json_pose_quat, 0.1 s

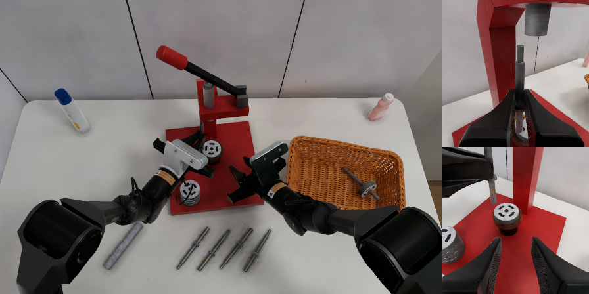R 380 -54 120, 72 53 -45, 58 -81 -1, 36. L 438 46 166, 85 -52 -13, -52 -85 0, 10. Camera 6 5 927, 47 -1 -88, -2 -100 0
{"right": {"position": [0.380, -0.054, 0.120], "rotation": [0.166, -0.811, -0.259, -0.498], "gripper": 0.036}, "left": {"position": [0.438, 0.046, 0.166], "rotation": [0.180, 0.725, -0.203, 0.633], "gripper": 0.010}}

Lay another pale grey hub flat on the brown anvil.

{"right": {"position": [0.374, -0.060, 0.119], "rotation": [0.164, -0.813, -0.261, -0.494], "gripper": 0.035}, "left": {"position": [0.444, 0.034, 0.163], "rotation": [0.180, 0.725, -0.207, 0.632], "gripper": 0.000}}
